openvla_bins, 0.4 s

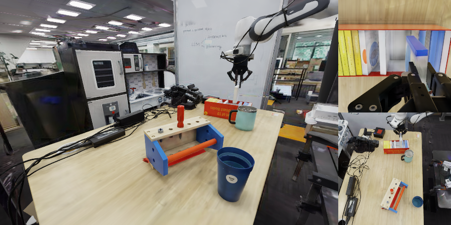R 409 -158 835, 5 95 30, 83 13 -54, 17. Camera 342, -1 -94 -34

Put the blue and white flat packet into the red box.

128 160 139 128 128 128 0
